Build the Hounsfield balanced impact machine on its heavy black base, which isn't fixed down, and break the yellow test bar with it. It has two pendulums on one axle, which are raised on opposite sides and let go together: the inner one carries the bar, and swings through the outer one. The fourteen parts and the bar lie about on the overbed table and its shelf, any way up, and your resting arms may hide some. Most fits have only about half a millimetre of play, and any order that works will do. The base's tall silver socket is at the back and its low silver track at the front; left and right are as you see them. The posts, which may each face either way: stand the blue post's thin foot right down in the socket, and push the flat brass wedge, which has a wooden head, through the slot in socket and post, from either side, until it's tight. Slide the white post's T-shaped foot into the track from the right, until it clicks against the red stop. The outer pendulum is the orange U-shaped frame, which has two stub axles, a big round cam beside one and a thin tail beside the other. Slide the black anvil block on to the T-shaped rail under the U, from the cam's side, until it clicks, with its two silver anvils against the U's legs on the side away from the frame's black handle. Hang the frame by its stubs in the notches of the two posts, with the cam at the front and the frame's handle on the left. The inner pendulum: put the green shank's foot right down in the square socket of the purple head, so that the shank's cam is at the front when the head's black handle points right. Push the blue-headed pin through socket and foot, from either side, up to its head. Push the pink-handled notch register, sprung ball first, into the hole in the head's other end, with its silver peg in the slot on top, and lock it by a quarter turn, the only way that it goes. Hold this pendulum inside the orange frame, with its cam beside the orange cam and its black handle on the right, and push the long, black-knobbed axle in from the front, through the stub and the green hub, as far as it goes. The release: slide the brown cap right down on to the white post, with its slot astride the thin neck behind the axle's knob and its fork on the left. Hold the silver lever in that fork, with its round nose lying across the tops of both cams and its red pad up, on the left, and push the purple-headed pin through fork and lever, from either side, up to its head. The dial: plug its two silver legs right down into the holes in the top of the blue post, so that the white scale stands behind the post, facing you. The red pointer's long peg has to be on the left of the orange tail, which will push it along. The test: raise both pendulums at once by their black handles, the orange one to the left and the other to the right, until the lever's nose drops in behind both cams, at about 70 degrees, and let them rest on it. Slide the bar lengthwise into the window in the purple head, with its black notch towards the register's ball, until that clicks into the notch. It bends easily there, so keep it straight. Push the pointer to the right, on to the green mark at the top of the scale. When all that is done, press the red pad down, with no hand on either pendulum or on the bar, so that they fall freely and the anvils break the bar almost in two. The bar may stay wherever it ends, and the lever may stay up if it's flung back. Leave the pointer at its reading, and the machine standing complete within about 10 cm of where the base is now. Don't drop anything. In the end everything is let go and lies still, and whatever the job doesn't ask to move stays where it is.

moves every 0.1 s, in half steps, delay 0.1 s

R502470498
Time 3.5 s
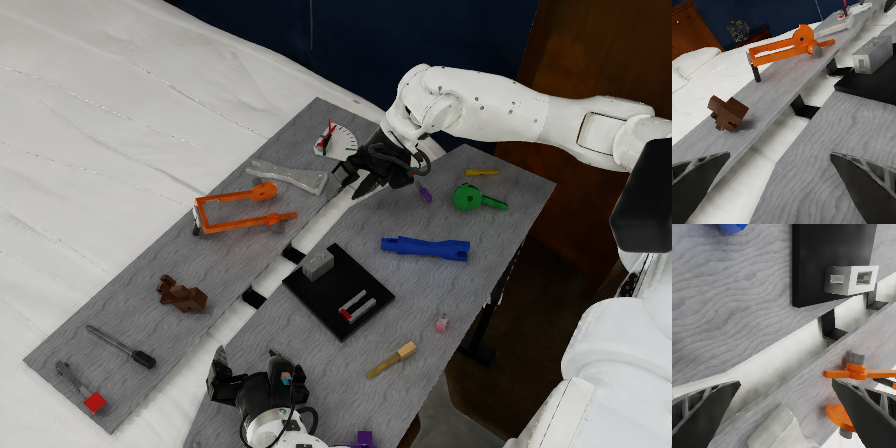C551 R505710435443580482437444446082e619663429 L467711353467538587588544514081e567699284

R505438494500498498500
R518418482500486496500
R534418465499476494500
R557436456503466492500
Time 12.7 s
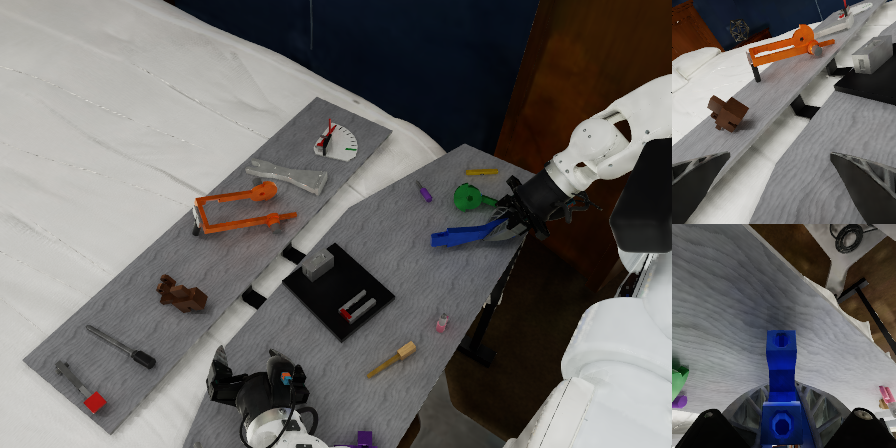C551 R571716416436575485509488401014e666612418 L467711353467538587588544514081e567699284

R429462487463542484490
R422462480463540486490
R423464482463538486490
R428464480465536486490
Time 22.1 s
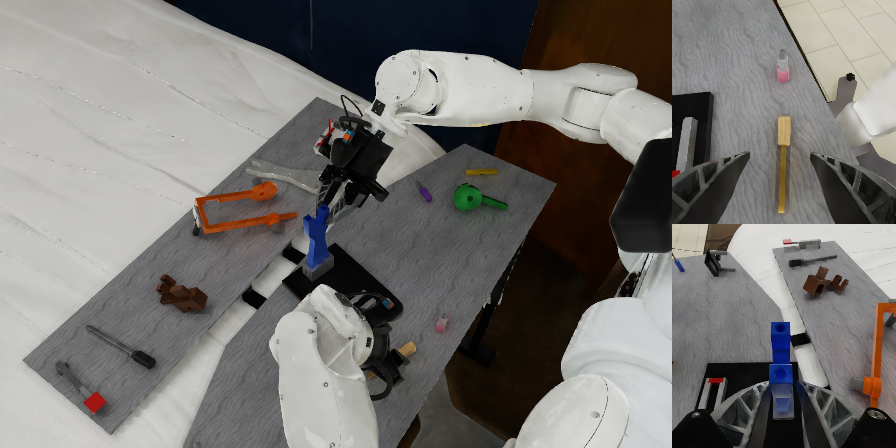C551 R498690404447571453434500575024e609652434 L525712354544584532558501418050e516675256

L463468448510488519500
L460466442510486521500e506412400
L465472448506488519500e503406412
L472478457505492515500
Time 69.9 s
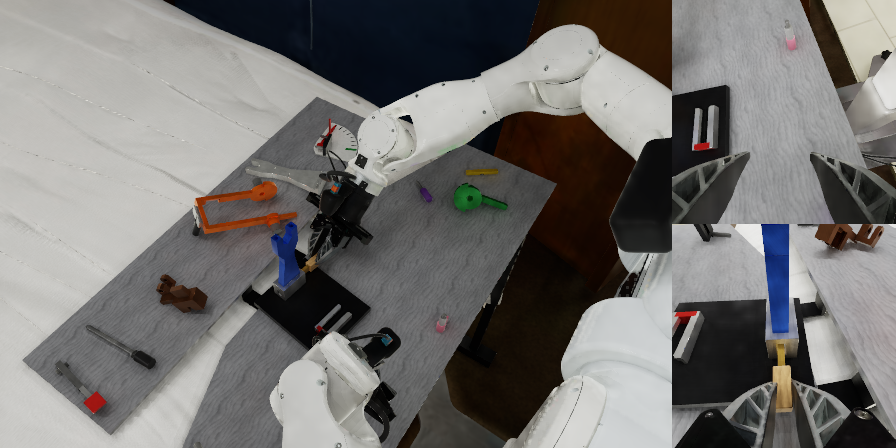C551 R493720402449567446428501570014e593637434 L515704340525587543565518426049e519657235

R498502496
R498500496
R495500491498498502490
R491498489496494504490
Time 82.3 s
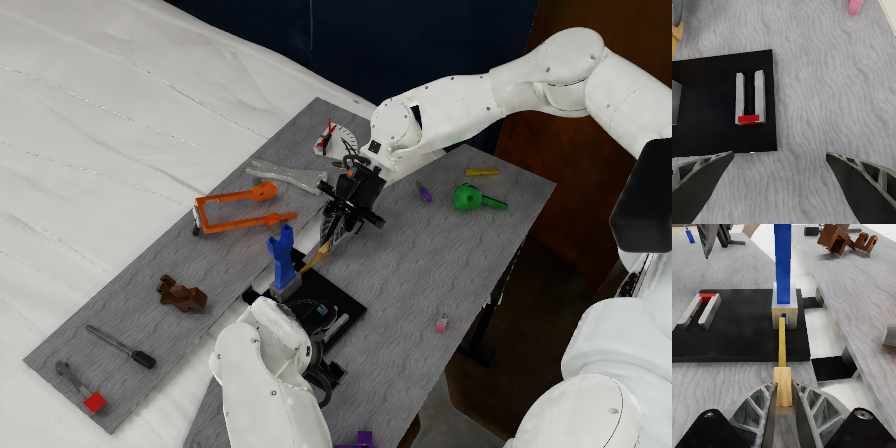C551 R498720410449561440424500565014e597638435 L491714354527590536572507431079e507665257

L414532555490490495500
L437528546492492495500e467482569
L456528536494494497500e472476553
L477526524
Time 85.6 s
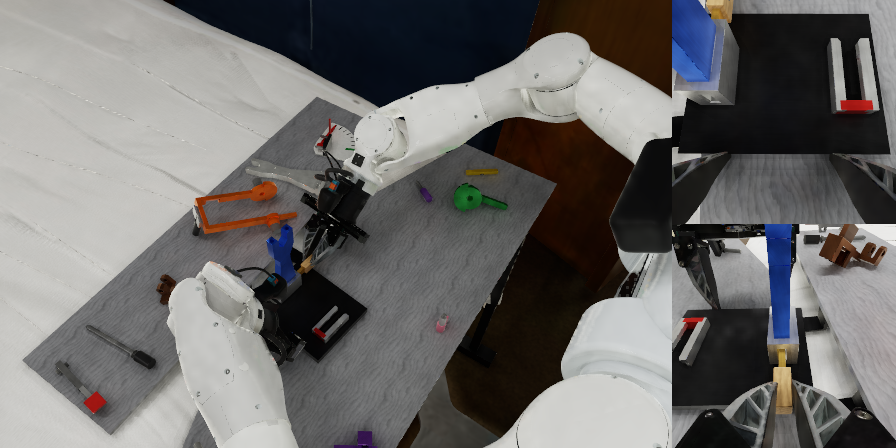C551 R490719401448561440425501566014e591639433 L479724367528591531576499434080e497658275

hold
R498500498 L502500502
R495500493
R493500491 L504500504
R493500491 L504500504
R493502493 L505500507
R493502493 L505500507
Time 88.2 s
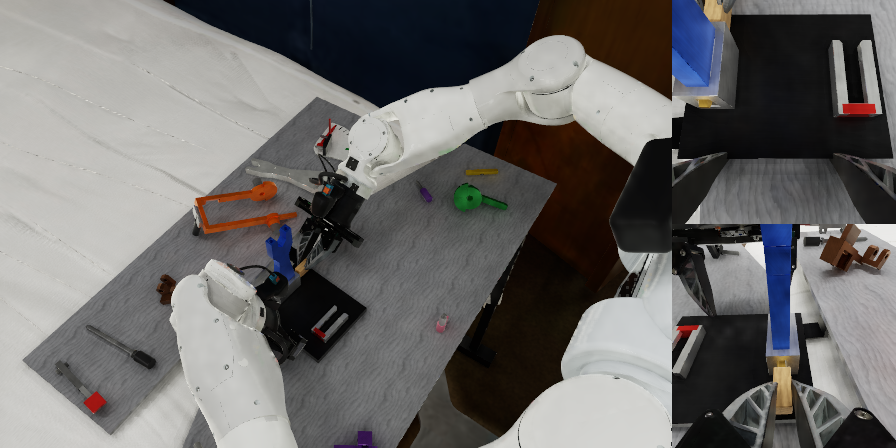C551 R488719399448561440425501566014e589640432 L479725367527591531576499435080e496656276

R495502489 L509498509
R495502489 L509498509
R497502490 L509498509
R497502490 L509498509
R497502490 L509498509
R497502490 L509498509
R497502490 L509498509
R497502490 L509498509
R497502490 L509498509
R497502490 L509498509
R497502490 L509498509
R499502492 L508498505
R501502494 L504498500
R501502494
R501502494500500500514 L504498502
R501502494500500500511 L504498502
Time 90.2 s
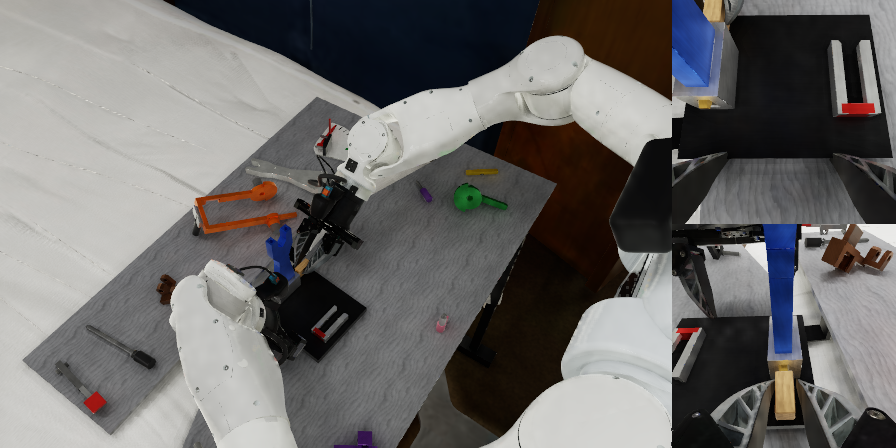C551 R488719398448561440424501566024e589639432 L479724367528591531576499435080e496656276

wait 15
R512484515
R525470531
R523456549512492503500
R515452554521482506500
R499444552531472509500
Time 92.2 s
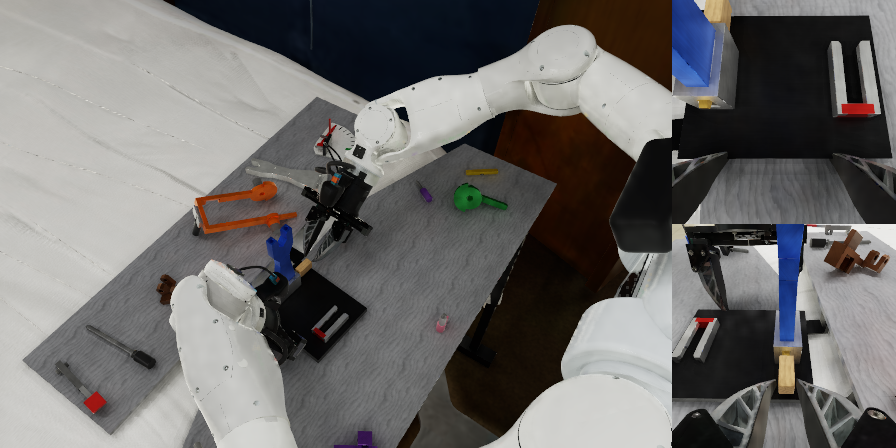C551 R492713404452564440419495559024e591634433 L479724368528591531576499435080e496656276

R492448554537466512500
R485452549541460512500 L506500505
R483458549543458512500 L509500507e496490502
R481466546543458512500 L515500510e496490504
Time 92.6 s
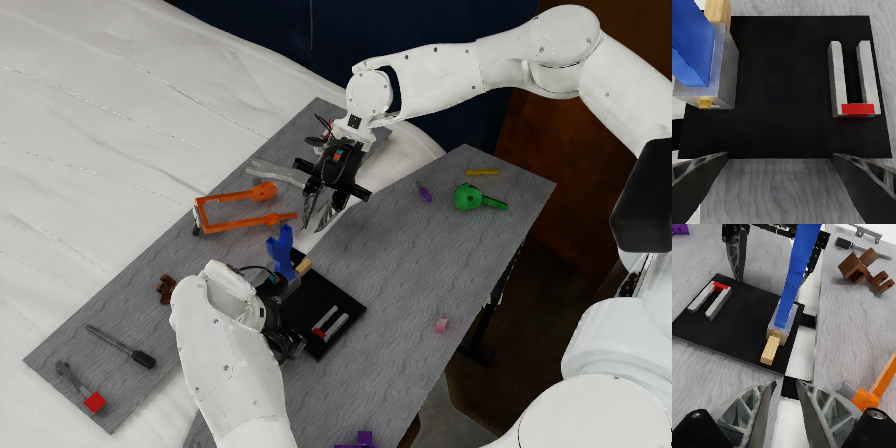C551 R492705414463577448408476530024e587626432 L480725368528591531576499435080e496656276

R483474549541460512500 L517498510
R485480547541458512519 L517498510
R485484547543458512519 L519500514
R483484547543458512523 L524500517
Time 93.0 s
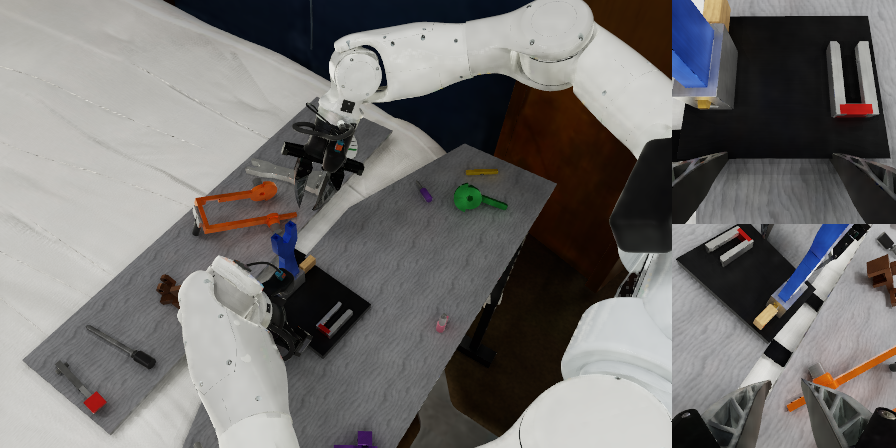C551 R489702424470588463407464491041e582621429 L482724370528591531576499435080e495655276

R485484545543458512514 L526500517
R485484547543460512509 L526502517
R488484543541458512500 L526502517
R486488543541458512500 L527502515
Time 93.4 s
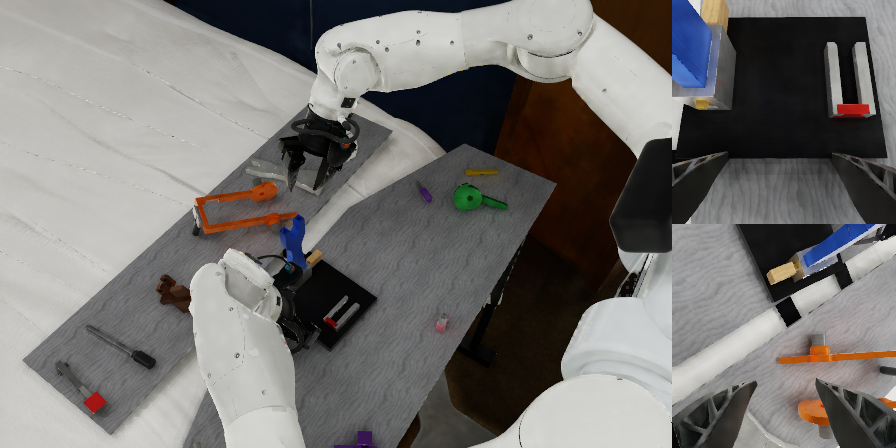C551 R487700434470594483419466452056e580616427 L486724373527591532576499435080e496656278

R487492545541460510500 L525502515
R488500543541458510500 L525502515
R488504543541458512500 L525502515
R492514543539458510500 L523502512
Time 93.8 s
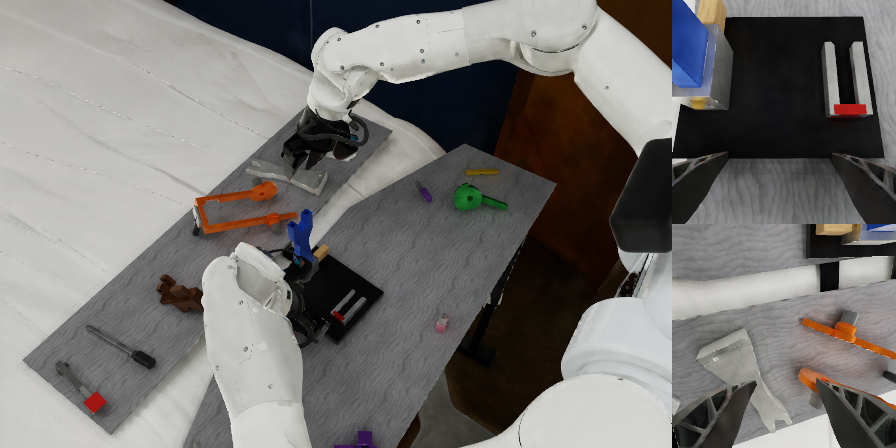C551 R484700444465593503442480421056e581614427 L489724375527591532576499435080e496657279

R493520548539460510500 L521502512
R494520538533468509500 L519502510
R497520528525474507500 L519502510
R499512514512486503500 L514502505
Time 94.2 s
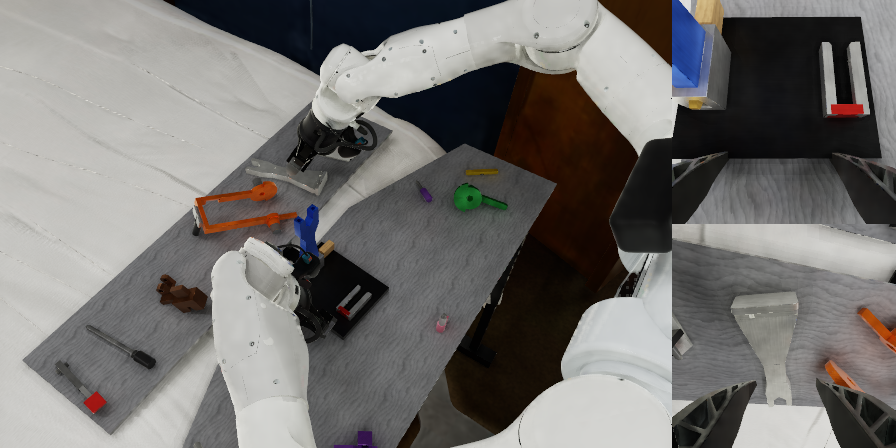C551 R482703452456588516465499406056e582614428 L492724377528591532576499435080e496657280

R504504504 L510502503
R500498502 L506502501
L506502501
L506502501
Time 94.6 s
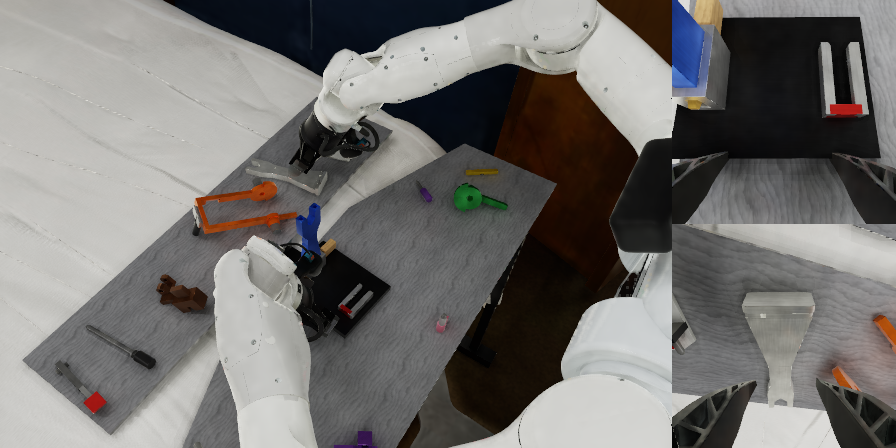C551 R482704453456588516466500406056e582614428 L492724378528591532576499435080e496657280

L506502501
L506502501
L506502501
L506502501
L506502501
L506502501
L506502501
L506502501
R492520503500500500487 L506502501
R481538508500500500487 L506502501
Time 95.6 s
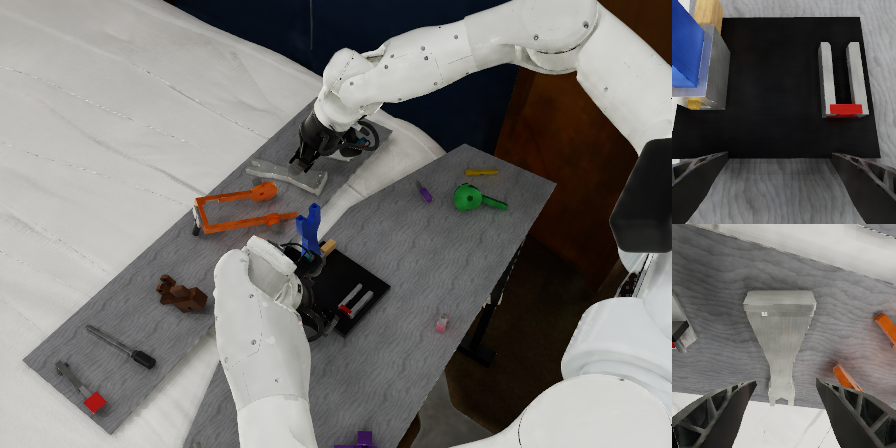C551 R481704453455588516466500406051e581616428 L492724378528591532576499435080e496657280

R477554506500500500485 L506502501
R478556504500500500492 L506502501
R484546500 L506502501
R488536499 L506502501
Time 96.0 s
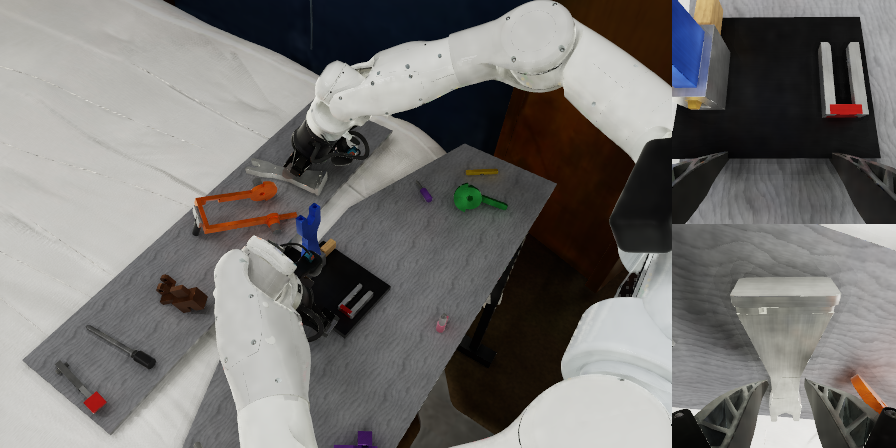C551 R477712455455588516466499406037e576621425 L492724378528591532576499435080e496657280

R492520497 L506502501
R498510496 L506502501
R498504496 L506502501
R498504498 L506502501
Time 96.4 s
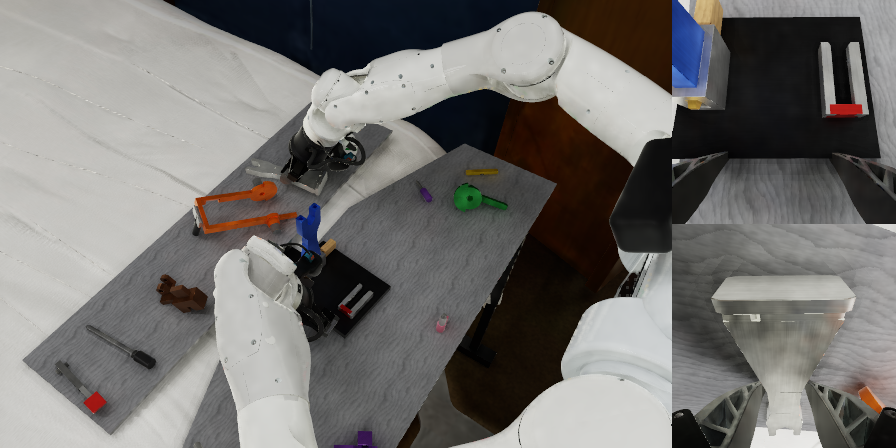C551 R476715455455588516466499406037e574624424 L492724378528591532576499435080e496657280

R498502498 L506502501
R500504496 L506502501
R500504496 L506502501
L506502501
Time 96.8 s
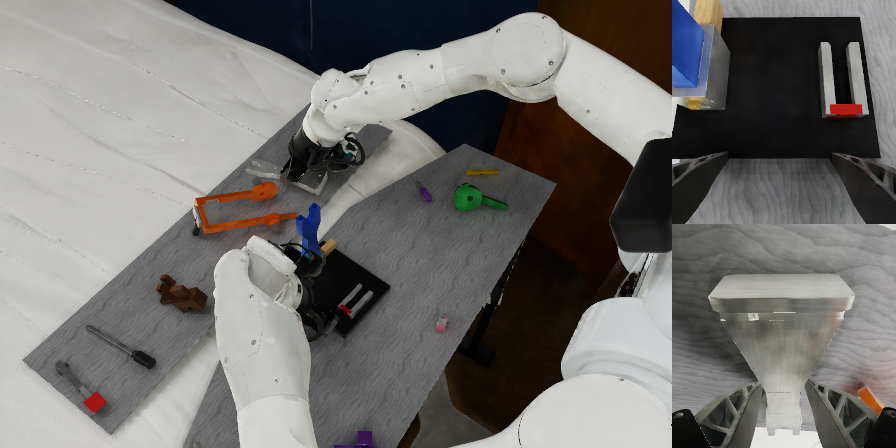C551 R476715455455588516466500406037e574624424 L492724378528591532576499435080e496657280

L506502501
L506502501
L506502501
L506502501
L506502501
R500500500500500500463 L506502501
R500500500500500500463 L506502501
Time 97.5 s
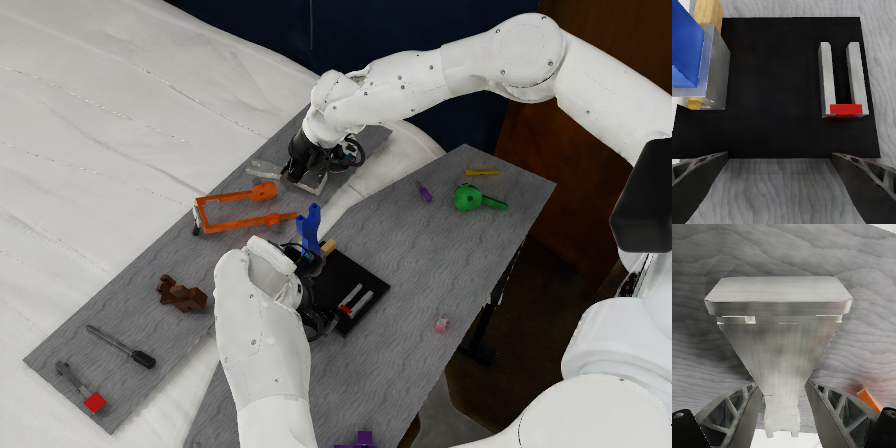C551 R476716455455588516466500406023e574624424 L492724378528591532576499435080e496657280

R500498500500500500478 L506502501
R500500500500500500477 L506502501
R500500500500500500477 L506502501
L506502501
L506502501
L506502501
L506502501
L506502501
L506502501
L506502501
L506502501
L506502501
L506502501
L506502501
L506502501
L506502501
R502482500 L497482490
R506464499 L488462479
R533452495494492503490 L490438483510506503500
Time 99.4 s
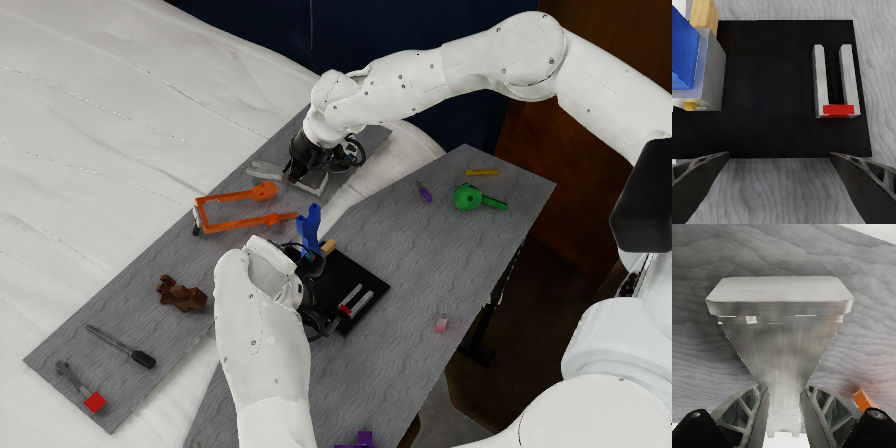C551 R477714454456588515466500406024e577621426 L494721376530590531575498433080e496656278

R561450492489484507490 L491428487519512508500
R590456487485478511490 L514424497529522513500
R601460476481474512490 L528426505537528516500
R601470460479472512490 L541442508541532514479
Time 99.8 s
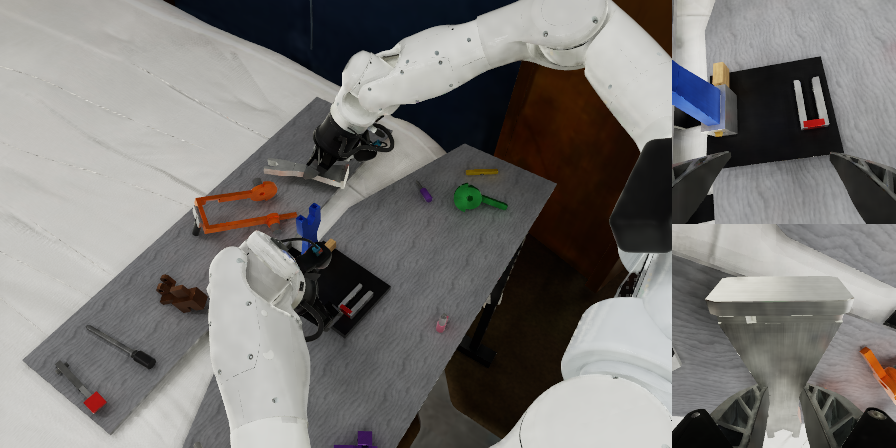C551 R493707447450587497484487402024e592613432 L498705377530584545562518424080e496653270

R596474446479472512490 L543456508543534514479
R590478429479470512490 L545468511543534516468
R584480422479470512490 L545474511543532516479
R581482420477470512490 L547482511543534514484e519520472
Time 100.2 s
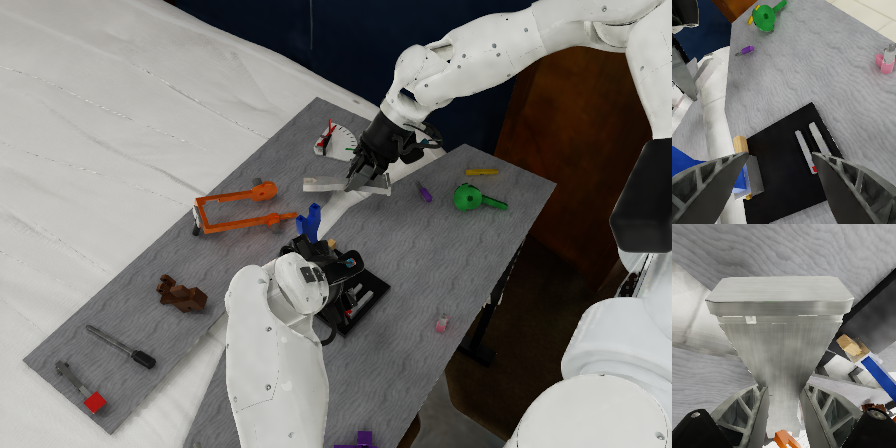C551 R512704432448581472508472404024e611610437 L509696380536569562537550422042e499654262

R581484418477470512490 L545488511543534514494e518524480
R573488413479472512490e566520503 L545502511541532514500
R564492406479472512490e554522502 L545512511541532516500
R551498399479472512490 L537522510533528511500
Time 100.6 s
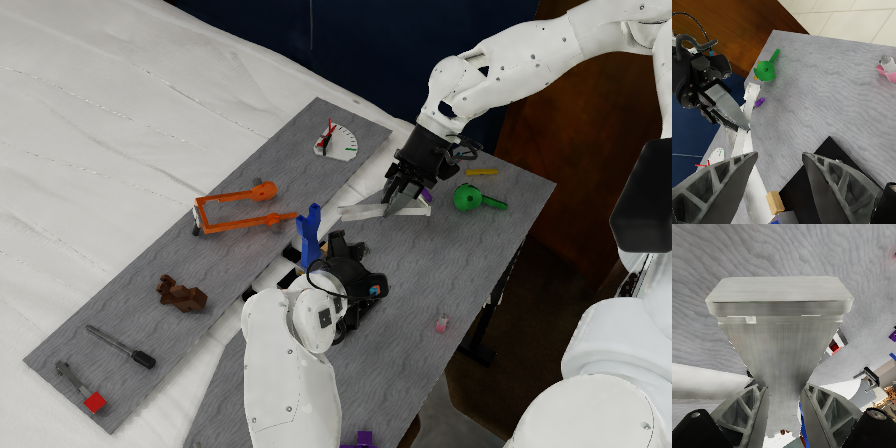C551 R527701414451570448531459414024e622612437 L520693384548552571510577437037e502659259

R545506392481474510490 L527528507525522509500
R536508405485478507490 L508522503512508505500
R526506422487484505490 L496514500
R512502461494492503490 L492506499
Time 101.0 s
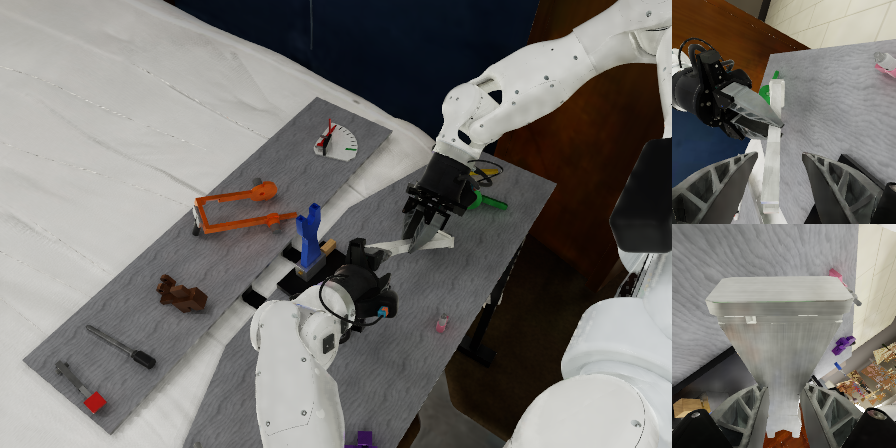C551 R534703395456561434546452425024e625615438 L525696385554545571502584446037e503662260

R505500486 L492506499
R498498500 L492506499
L492506499
L492506499
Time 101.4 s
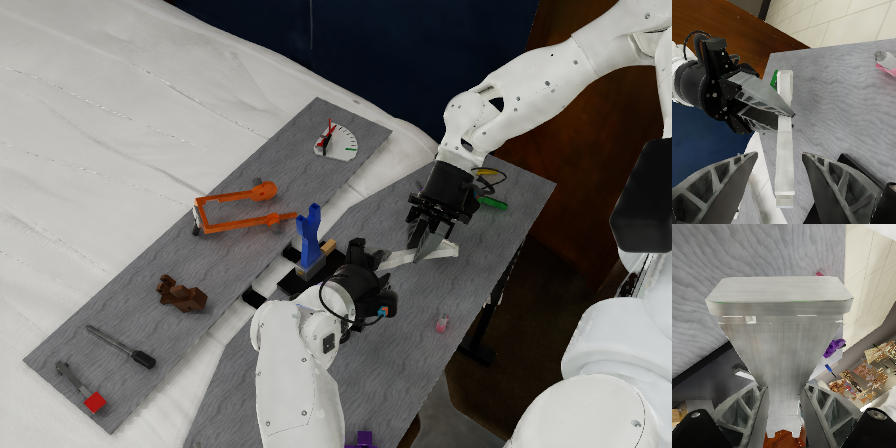C551 R535703393457560433547451426024e625616438 L524696385553545572502584445037e503662260

L494504497
L496502498
hold
hold
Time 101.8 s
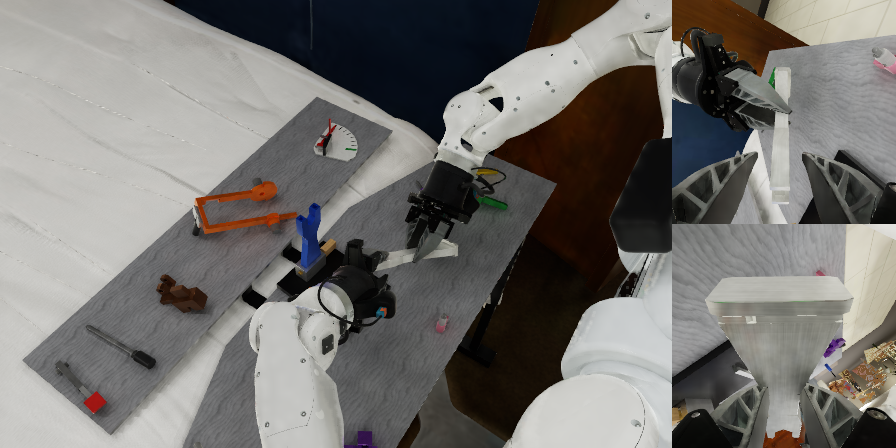C551 R535703393457560433547451426024e625616438 L524697384553546572502584445037e503663261

hold
L511508513500500500492
L519514528502500500492
L529516535502502498492
L529518533
L523514527
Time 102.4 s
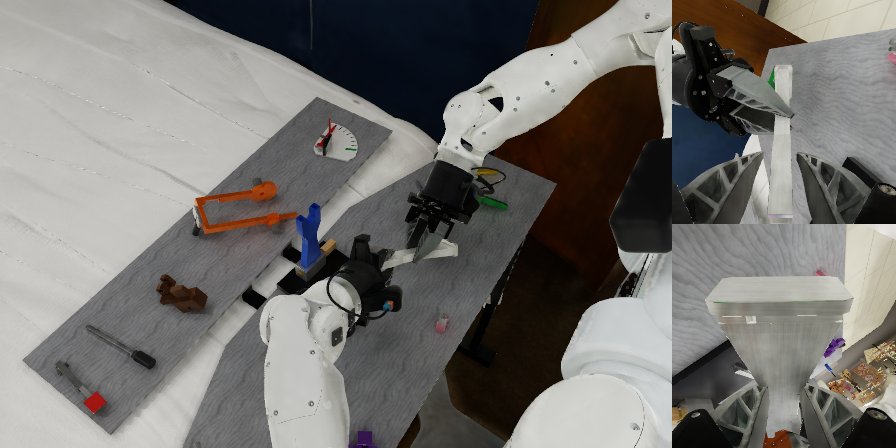C551 R535703393457560433547451426024e625616438 L528700390552545572502584446026e504665265

L516512520
L507506511
L504502502
hold
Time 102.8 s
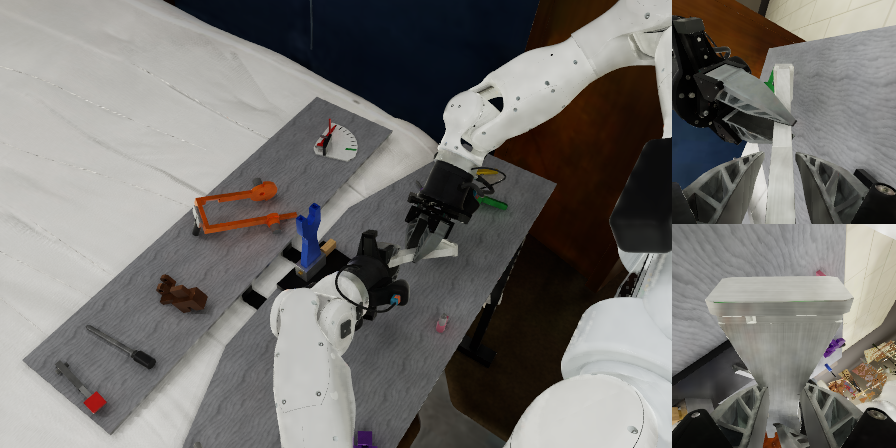C551 R535703393457560433547451426024e625616438 L530702393553545572502584446026e504667267

hold
L502500500500500500473
L502500500500500500473
L502498502500500500486
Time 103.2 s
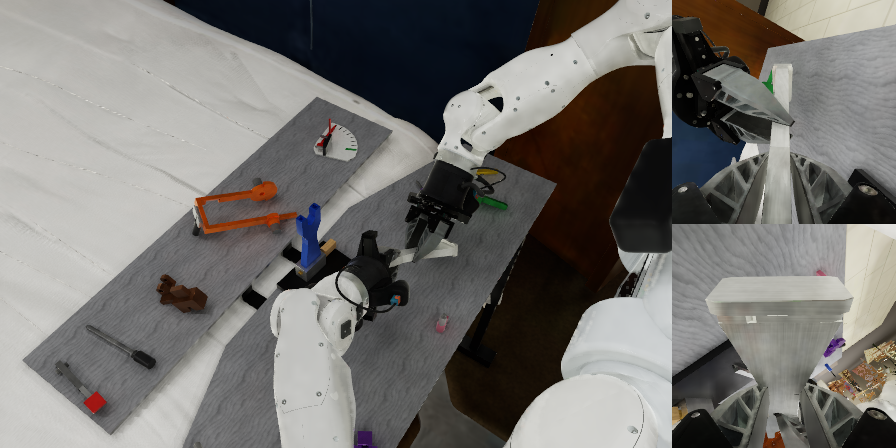C551 R534703393457560433547452426024e625616438 L530702393553546572502584445014e504667267

L502498502500500500486
L502498502500500500486
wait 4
R500500498498500500514
R500500498498500500511
R500500498500500500509
hold
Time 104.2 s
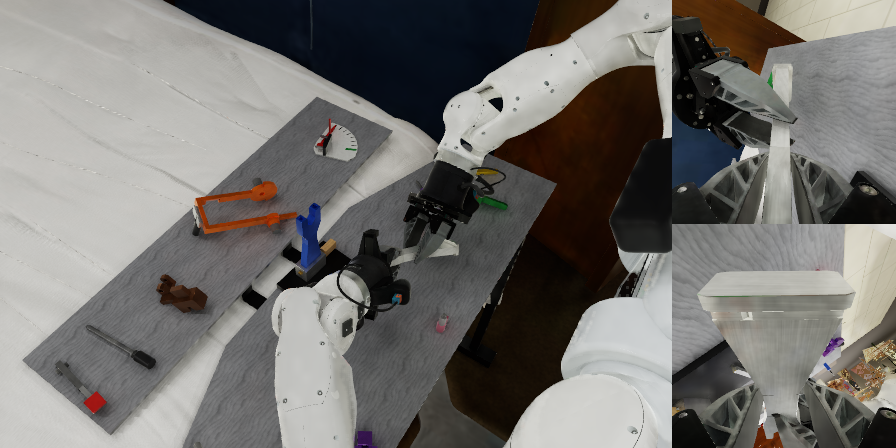C551 R534703393457560432547451427034e625616438 L530702393553546572502584445014e504668268

hold
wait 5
R511488515
R519474530
R527460547
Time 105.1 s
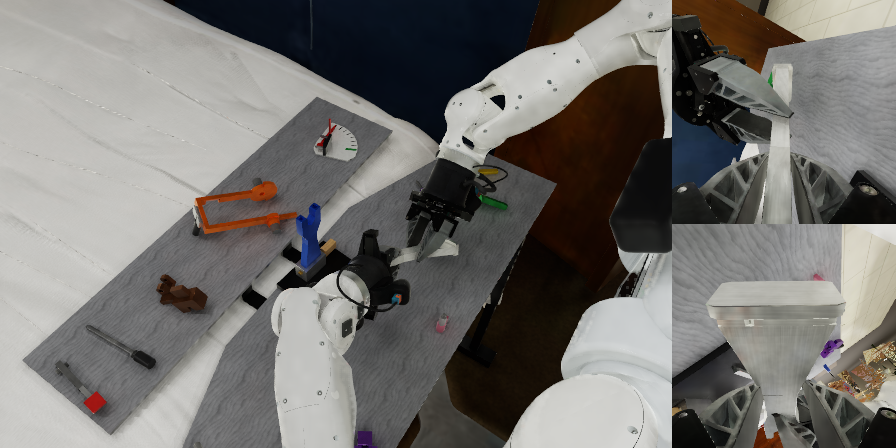C551 R537701395458560432547451427034e629616437 L530702393553546572502584445014e504667268

R532454558
R537450570
R542448577
R537456568 L498496502508506517490
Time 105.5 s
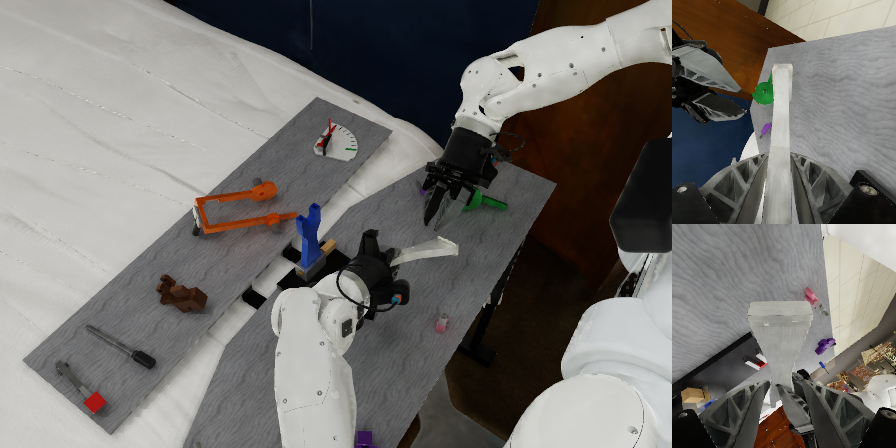C551 R546692408459561432547451427034e639616435 L530702393553546572502584445014e504667268

R528464555 L496494504517512534490
R513480529 L497488508522518542490
R501492510 L497486508523520547490
L497486510525524547490
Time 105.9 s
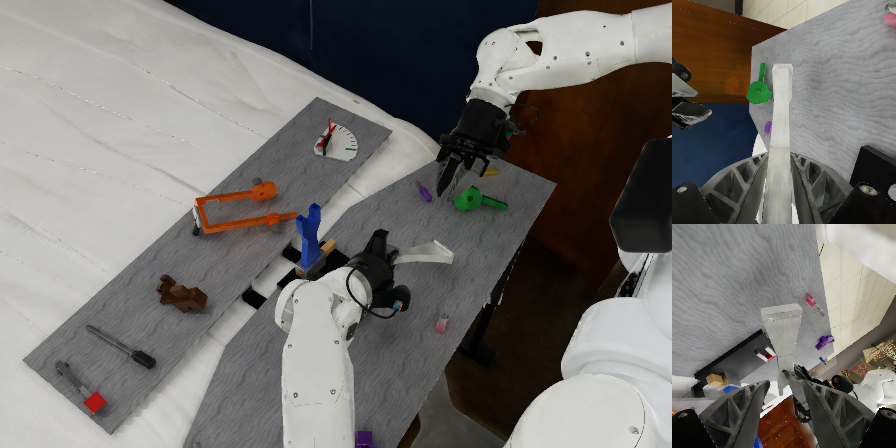C551 R549687415457560433547452426034e645618433 L529701394547550573471586459014e503667268

L499486510526526545490
L495486512524528543490
L497484512522530542490
L495486512522532542490
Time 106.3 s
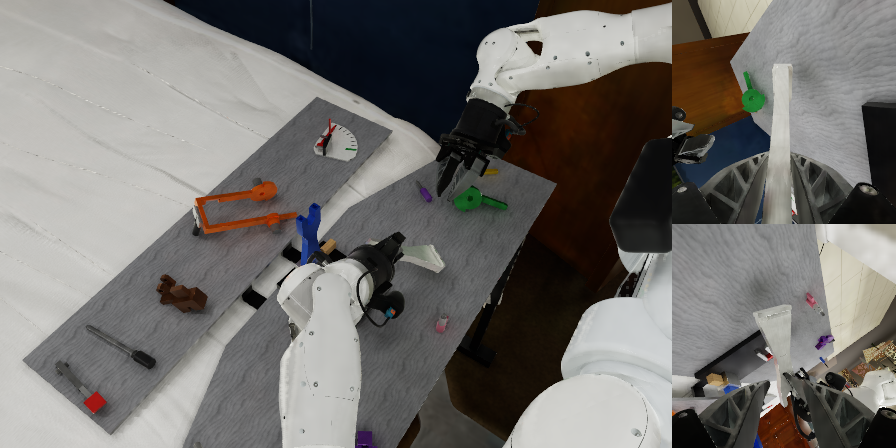C551 R549687415457560433547452426034e645618433 L528699395545553571437576483014e502666270

L495486512520534542490
L495488512516536542490
L497488512514538542490e466448535
L495488512512538541490e462434538
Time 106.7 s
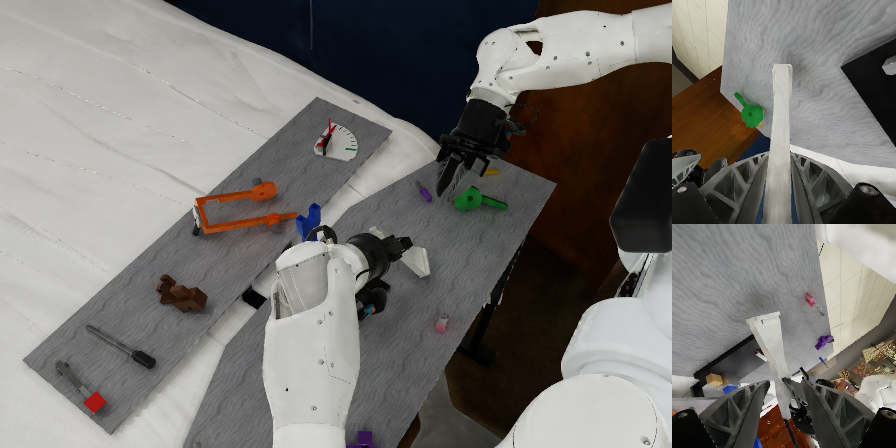C551 R549687415457560433547451426034e645618433 L528697396547558567418557508014e499662275

L491490509508540543490
L493490509505540545490
L493490509503540545490
L495488510500540542490e478416558
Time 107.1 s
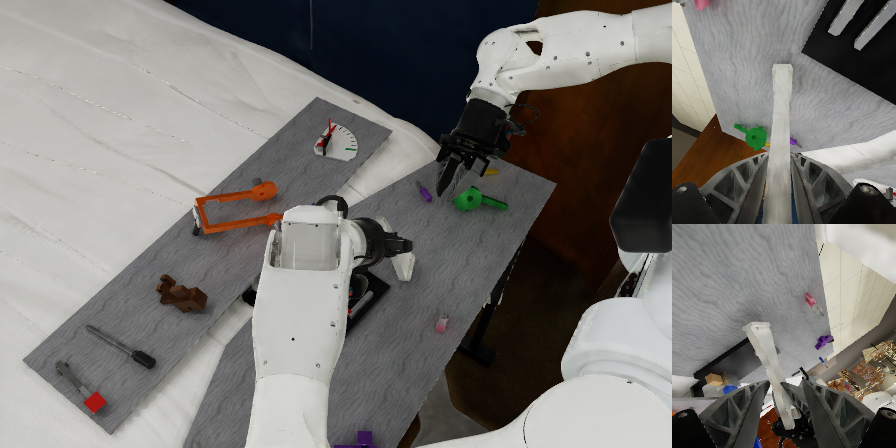C551 R549687415457560433547451426034e645618433 L526696397545571554412526539014e493648285

L493488513495540544490e483408563
L487496507494534542490
L487504505494528536490
L490512499498518524490
